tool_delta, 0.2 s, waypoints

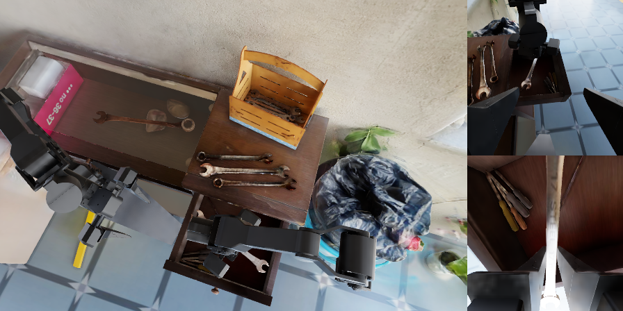R 3 881 69, 3 100 -1, 60 -1 80, 11. L -232 704 117, 70 65 -31, -41 1 -91, 86. Camera 881, 0 93 37, 100 0 0

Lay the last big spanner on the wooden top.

R494587453500500455489 L499500500500500498500
